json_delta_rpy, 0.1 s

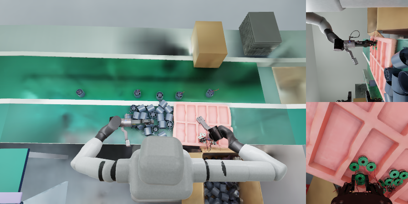R 192 -332 44, 0 0 -100, 41 -91 0, 22. L 291 43 173, 1 -100 0, -1 0 -100, 35. Camera 32 29 1347, 32 0 -95, 0 -100 -1

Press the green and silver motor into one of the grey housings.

{"right": {"position": {"x": -0.5, "y": -1.1, "z": 7.1}, "rotation": {"roll": -0.1, "pitch": 0.0, "yaw": 0.2}, "grip": 0.00}}
